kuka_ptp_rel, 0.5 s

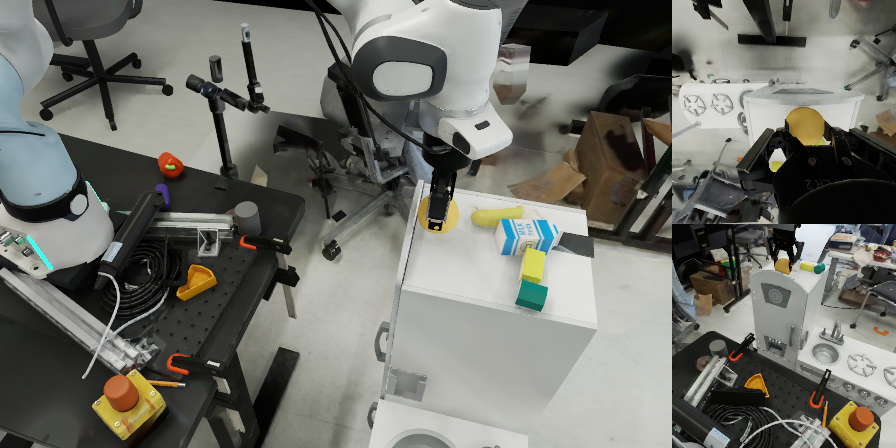R joints 15 27 2 -107 -2 135 13, 618 185 160, 2 0 -100, -10 100 0, 57. Camera 665 -429 744, -24 66 -72, 94 34 0

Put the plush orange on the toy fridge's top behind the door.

PTP_REL {A1 3.36, A2 3.06, A3 0.35, A4 3.94, A5 -0.40, A6 -0.93, A7 3.79}
GRIP(17.4)
